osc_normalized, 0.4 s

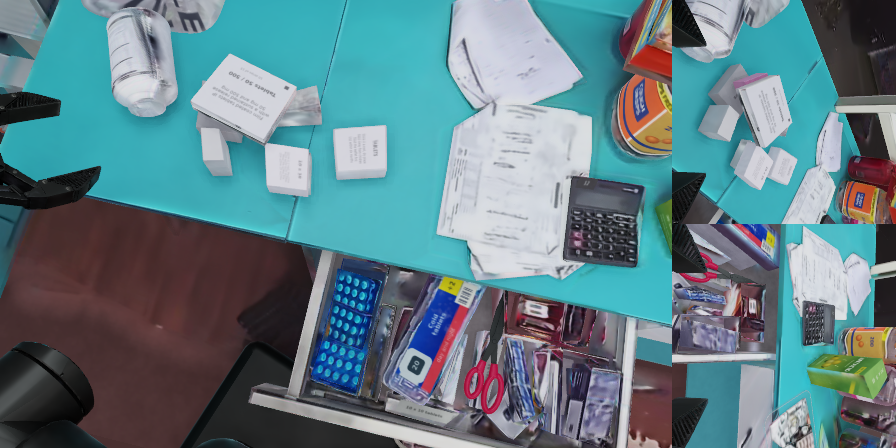R 259 -416 164, 73 30 -62, 39 -92 1, 103. L 270 438 216, 75 -32 -58, -39 -92 0, 103. Camera 210 24 845, 21 13 -97, 54 -84 0

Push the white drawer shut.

[-0.139, 0.264, -0.574, -0.060, 0.144, -0.041, -1.00, 0.000, 0.000, 0.000, 0.000, 0.000, 0.000, -1.00]
